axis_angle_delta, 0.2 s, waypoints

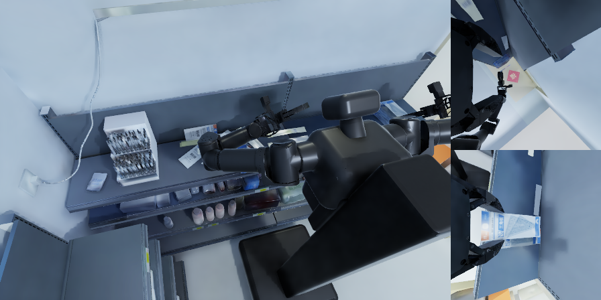R 285 -668 127, 53 8 -85, 9 -100 -4, 76. L 386 -86 244, 17 -97 15, -60 2 80, 103. Camera -367 512 1027, 59 -14 -80, -23 -97 0

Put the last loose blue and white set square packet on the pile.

right position: -0.7 -1.9 0.8; rotation: -0.86 0.05 -0.50 3.0; gripper: 6.2
left position: 0.0 0.0 0.0; rotation: -0.42 -0.91 -0.04 0.1; gripper: 10.3
